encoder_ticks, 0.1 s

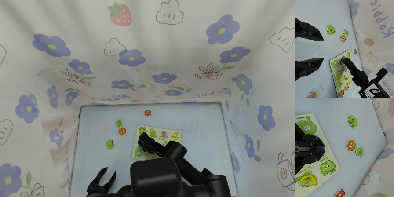R joints 0 -17 41 -129 -7 73 6, 332 49 38, 41 49 -77, 77 -64 0, 11. L joints 80 17 17 -132 9 -12 -24, 154 232 108, 75 -43 -50, -50 -87 0, 51. Camera 58 5 1291, 41 -1 -91, -7 -100 -2
2046,1857,2513,584,1973,2884,2116,11,2954,2244,2246,544,2147,1914,1772,51

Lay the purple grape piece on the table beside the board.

2060,1860,2485,523,1971,2934,2111,0,2954,2244,2246,544,2147,1914,1772,52
